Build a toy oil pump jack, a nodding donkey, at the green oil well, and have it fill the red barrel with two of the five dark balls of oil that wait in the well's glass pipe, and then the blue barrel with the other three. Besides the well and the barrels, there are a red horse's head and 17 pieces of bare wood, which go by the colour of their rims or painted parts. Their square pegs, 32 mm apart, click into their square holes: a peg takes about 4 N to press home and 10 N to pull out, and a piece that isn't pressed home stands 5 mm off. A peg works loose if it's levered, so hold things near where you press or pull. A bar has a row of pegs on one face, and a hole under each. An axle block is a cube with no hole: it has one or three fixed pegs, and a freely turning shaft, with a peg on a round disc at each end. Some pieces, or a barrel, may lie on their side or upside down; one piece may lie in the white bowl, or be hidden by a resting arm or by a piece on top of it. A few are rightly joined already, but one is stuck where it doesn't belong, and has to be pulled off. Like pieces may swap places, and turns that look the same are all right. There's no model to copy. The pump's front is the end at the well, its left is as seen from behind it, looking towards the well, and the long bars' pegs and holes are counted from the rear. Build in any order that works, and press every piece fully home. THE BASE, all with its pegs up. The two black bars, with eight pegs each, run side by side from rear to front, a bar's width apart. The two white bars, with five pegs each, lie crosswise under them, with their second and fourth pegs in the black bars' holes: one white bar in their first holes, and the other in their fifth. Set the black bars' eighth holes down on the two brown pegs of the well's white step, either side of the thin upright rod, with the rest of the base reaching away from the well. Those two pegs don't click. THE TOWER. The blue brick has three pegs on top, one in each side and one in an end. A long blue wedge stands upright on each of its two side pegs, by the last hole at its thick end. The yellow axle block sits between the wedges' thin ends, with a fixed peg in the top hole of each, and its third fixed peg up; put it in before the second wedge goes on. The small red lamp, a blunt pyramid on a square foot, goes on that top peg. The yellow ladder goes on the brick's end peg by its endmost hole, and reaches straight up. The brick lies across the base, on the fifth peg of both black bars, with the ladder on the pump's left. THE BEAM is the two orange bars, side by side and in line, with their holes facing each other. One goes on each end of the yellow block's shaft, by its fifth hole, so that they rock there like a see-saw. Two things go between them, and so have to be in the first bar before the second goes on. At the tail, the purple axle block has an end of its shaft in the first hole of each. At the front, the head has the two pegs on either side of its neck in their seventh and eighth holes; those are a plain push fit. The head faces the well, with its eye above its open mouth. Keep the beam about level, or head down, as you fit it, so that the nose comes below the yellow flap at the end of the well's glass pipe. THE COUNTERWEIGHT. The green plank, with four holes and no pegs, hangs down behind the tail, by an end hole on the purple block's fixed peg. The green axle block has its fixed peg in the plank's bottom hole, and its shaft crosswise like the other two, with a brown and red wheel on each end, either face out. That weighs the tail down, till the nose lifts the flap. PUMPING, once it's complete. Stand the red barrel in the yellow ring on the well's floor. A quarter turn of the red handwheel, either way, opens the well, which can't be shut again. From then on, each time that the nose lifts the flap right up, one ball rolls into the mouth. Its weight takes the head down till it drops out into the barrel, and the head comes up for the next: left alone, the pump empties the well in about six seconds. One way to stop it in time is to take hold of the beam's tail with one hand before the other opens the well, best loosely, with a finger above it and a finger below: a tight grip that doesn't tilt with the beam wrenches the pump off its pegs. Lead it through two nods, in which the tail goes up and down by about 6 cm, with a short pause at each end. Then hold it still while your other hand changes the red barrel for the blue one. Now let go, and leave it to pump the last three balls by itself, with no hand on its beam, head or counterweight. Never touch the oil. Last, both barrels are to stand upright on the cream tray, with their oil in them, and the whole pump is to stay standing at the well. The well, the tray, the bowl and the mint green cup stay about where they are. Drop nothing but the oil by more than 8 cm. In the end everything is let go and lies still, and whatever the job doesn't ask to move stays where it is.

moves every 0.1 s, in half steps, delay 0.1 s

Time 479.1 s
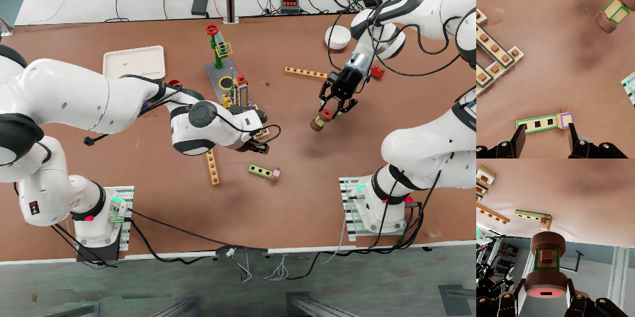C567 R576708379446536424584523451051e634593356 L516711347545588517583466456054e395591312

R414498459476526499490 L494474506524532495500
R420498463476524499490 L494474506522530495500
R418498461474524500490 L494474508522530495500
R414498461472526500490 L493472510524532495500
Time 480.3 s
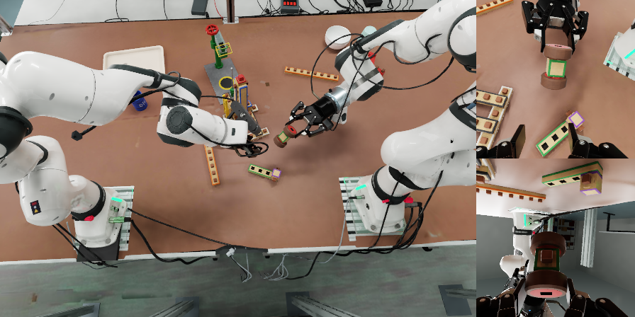C567 R542707362417508444556504417051e629594358 L513705349557579522552486416054e390589313

R427502474471512510490 L506478504508508494500
R437502480475510511490 L508480502506506494500
R445502485479508509490 L510482503504504496500
R453500487483508509490 L512482503502502496500
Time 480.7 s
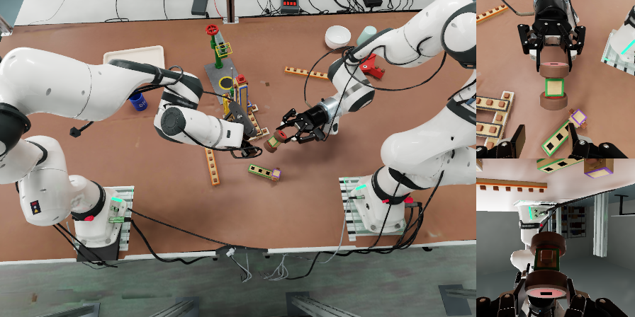C567 R534707358414500450550496414051e628597362 L512704349558578522547490413054e388589313

R459500490486506507490 L512482501
R461500488488504507490 L512484501
R463500488488504507490 L512484501
R461500488488504507490 L512486501
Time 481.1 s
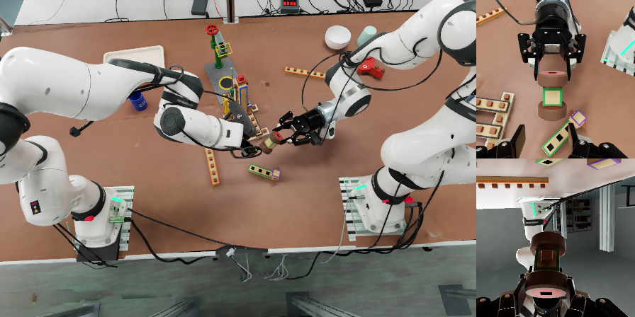C567 R530707357412496453547492412051e628599365 L512703349559578522547490412054e388589313

R461500486488504507490 L508490500
R467500488490502507490 L504496500
R471500490492500508490
R476500495494500506490
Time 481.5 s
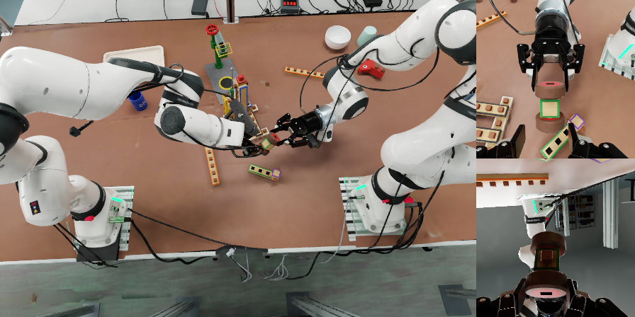C567 R528707356411494455546490412051e628600367 L513701349560577523547489412054e388589313

R476500497494500506490
R476498499496500506490
R476498499496500506490
R478498499496500506490
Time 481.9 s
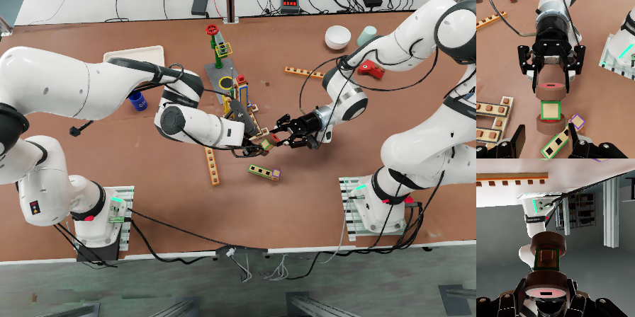C567 R528707355411493455545490412051e628601368 L513701349560577523547490412054e388589313

R484500501
R490500503
R496500504
hold
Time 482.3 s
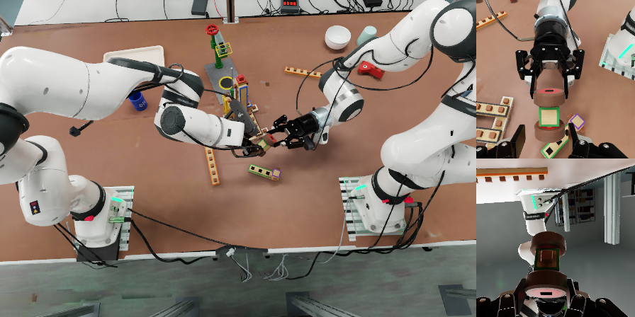C567 R525707355411490455546489412051e627603371 L513701349560577523546490412054e388589313

hold
R504500500
R506500500
R504498500
R504498500
R504498500
R504498500
R504498500
R504498500 L504508502500502500500
R504498500 L508512502
R504498500 L516524507
R504498500 L525538512500504502500
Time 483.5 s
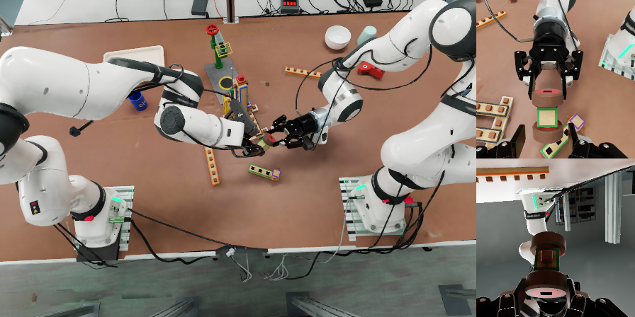C567 R525707355411489455546489412051e628604372 L513701349560577522546490412054e388589313

R504498500 L535546514
R504498498 L543548515
R504500498 L545546515
R504500496 L543540513
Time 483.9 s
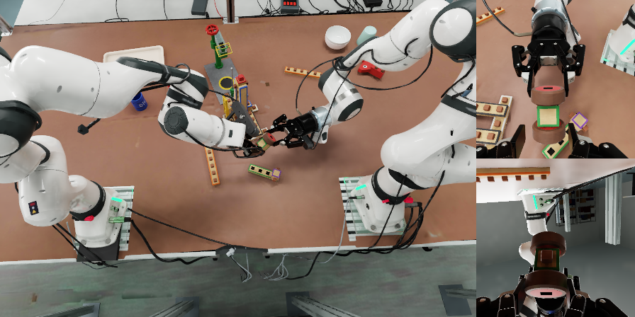C567 R525707356411490455546490412051e628603371 L514706350560577521545490411054e392590315

R504500496 L539532512
L535526510
L531522510
L527520512
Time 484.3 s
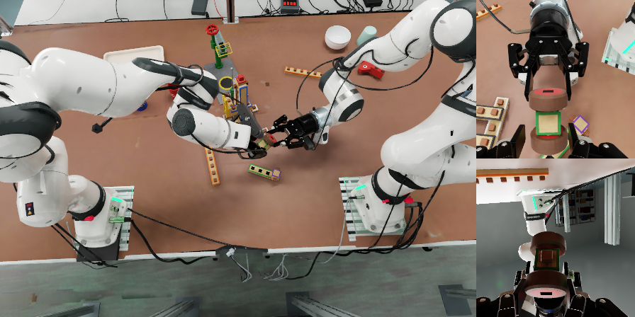C567 R525707355411490455546489412051e628603371 L518710351559578521545490411054e398592316

L525520512
L523520511
L521518509
L520516507
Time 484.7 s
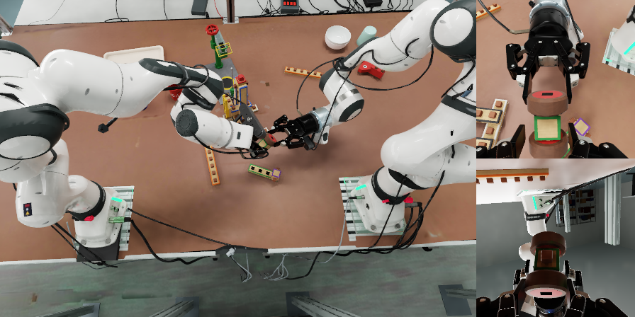C567 R525707355411490455546489412051e628603371 L519711352560577521545490411054e401594316

L516514507
L514512507
L514510507
L514510507
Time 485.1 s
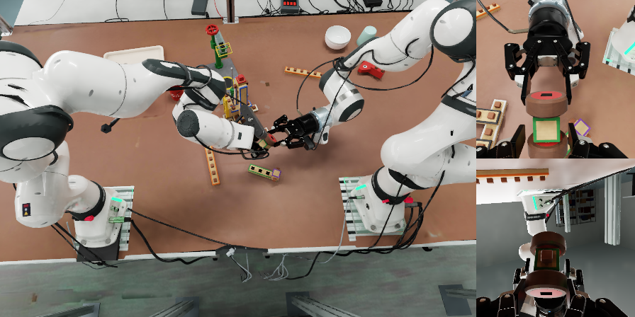C567 R525707355411490455545489412051e628603371 L520712352560577521545490411054e402594316

L512510507
L508508502
L504506500
hold
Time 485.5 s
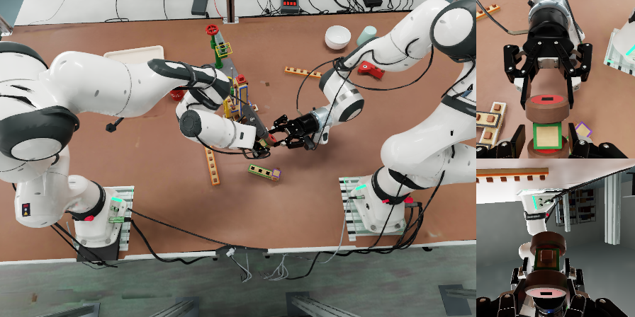C567 R525707355411490455546489412051e628603371 L521713353560577521545490411054e404595316

hold
L496496500
L496496500
L496496500
L496496500
L498496500
L498496498
L498496498
L498496500
L498496500500500500460
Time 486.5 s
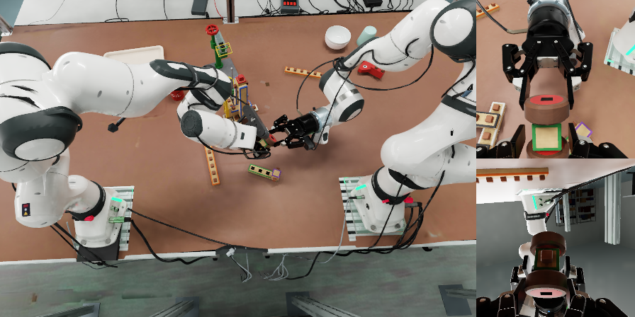C567 R525707355411490455546489412051e628603371 L522714353560577521545490411054e405596316

L498496500500500500460
L498496500500500500460
L498496500500500500462
L496496500500500500468
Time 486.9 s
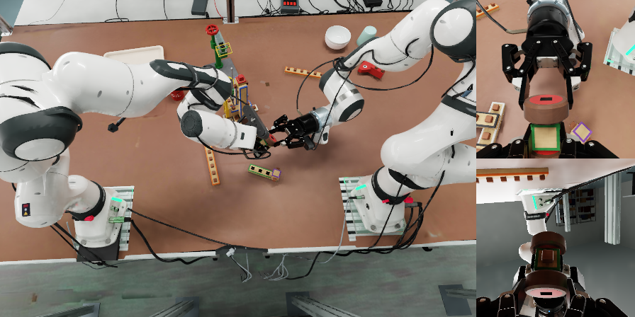C567 R525707355411490455546489412051e628603371 L522714353560577521545490411032e405596316

L496496500500500500468
L496496500500500500468
L496496500
L496498500
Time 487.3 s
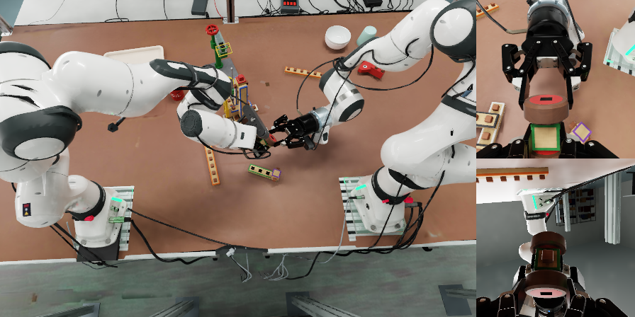C567 R525707355411490455546489412051e628603371 L522713353560577521545489411032e405596317

hold
hold
hold
hold
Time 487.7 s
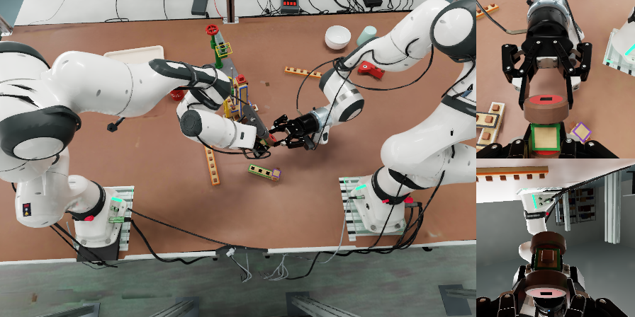C567 R525707355411489455546489412051e628603371 L522713353560577521545489411032e405595317

hold
hold
hold
hold
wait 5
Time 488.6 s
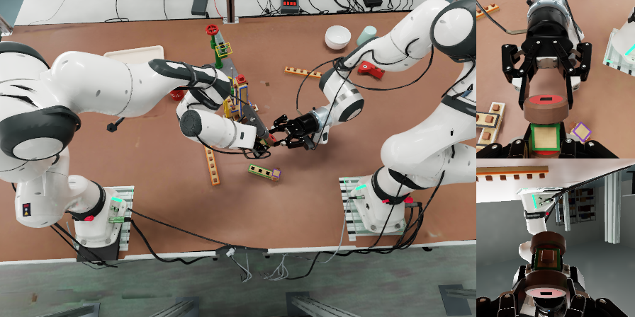C567 R525707355411489455546489412051e628603371 L522713353560577521545489411032e405595316

hold
hold
R500504500500498498514
R500504500500498498512
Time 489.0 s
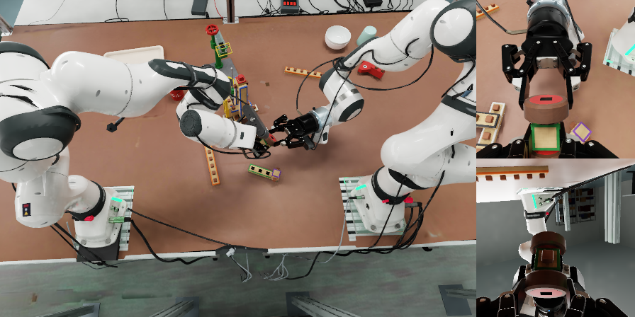C567 R525707355411489455546489412051e628603371 L522713353560577521545489411032e404595316

R500504500500498498512
R500502500500500498508
R498494500 L506498500
R498492500 L512496503
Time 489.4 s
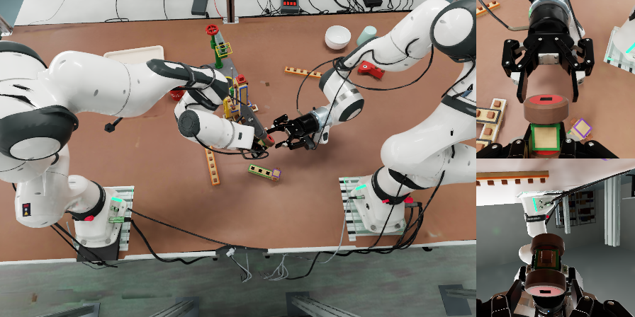C567 R525708355411491455546489412063e628603371 L520714352559578521545489411032e404595316

R498492500 L514498503
R498492500 L512500503
R498492500 L512500503
R498492500 L512500503
R498492500 L512502501
R506494502 L508508498498498502490
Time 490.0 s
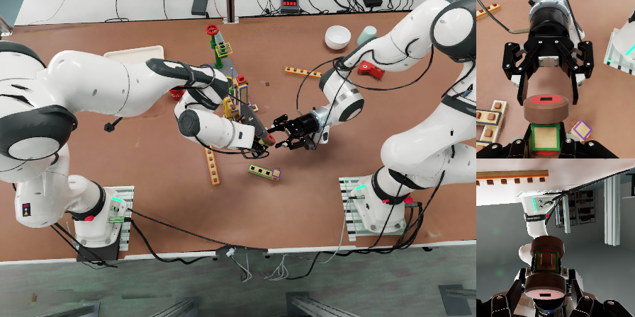C567 R525708355411491455546489412063e628603371 L521713353560577521545489411032e403595316

R512496507 L504514496494496506490
R529500514 L496526494485490511490
R547502523 L480538493479484517490
R564504534 L467546490473478522490
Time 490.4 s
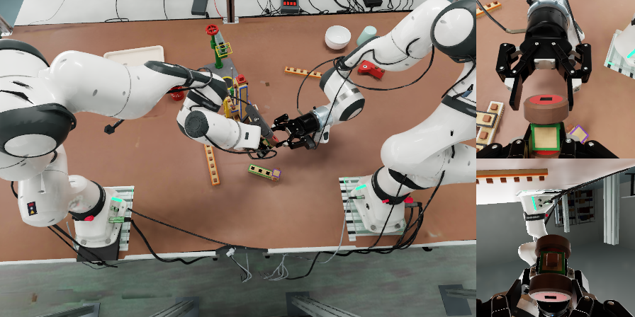C567 R527707356411491455546489412063e628602370 L523713352557579522549488414032e403595318

R574504540 L465548488471474524490
R575498548504502492500 L471546484470470526490
R573490554507502484500 L479546485471468524490
R566480562514500473500 L487546485473468524490
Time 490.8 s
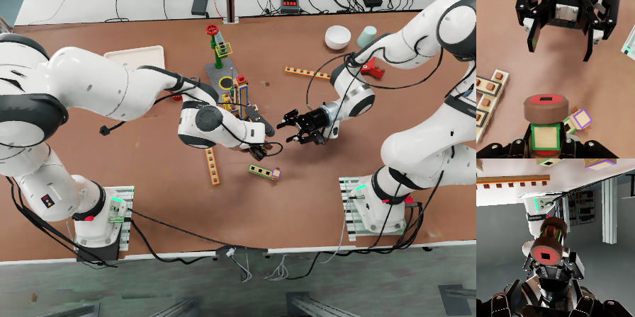C567 R537708362411492456545488412063e632601368 L518720350542589517563485424032e401595322

R564472566520498465500 L497544490473468522490
R549474547520496469500 L506536496479476517490
R549472547520496465500 L508538498481474517490
R551472547520498463500 L506540498481470519490
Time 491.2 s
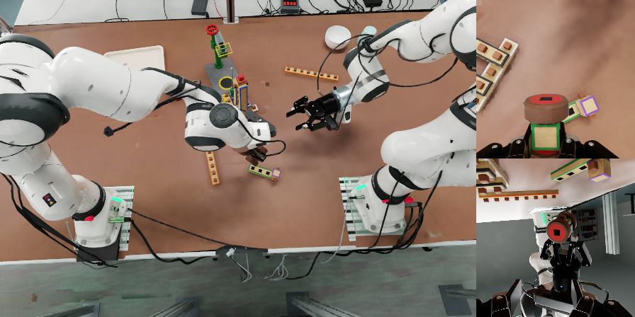C567 R545705372411507456543488411063e630593355 L514725347528595512575486435032e402596323

R546480541516500469500 L508536498483472515490
R551480549518500467500 L510536495483470517490
R557480557520500465500 L508538492483466519490
R549486553516502471500 L510534493485470517490
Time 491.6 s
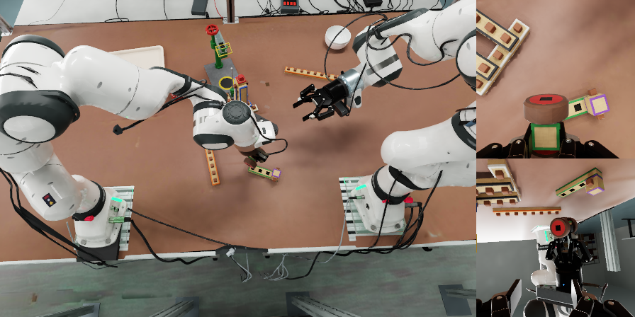C567 R551700379414526456543488410063e625587339 L512729346517598508583490445032e405598326

R552484563518502469500 L512536495487470517490
R556484567520502465500 L510540497487468519490
R547490559518502471500 L510536501489472515490
R550484567518502469500 L512538503491476512490
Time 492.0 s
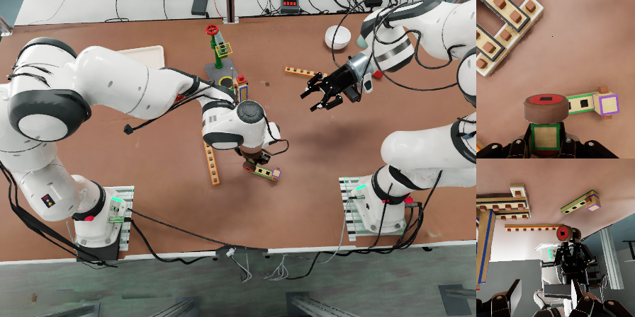C567 R557696386420542458541489410063e622586328 L511733344506600504590496456032e409601328

R554482569520502465500 L512540503493478510490
R549486561516502471500 L510536505494482508490
R550482569518502469500 L512530507496486506490
R556480573520502467500 L514526509498488504490
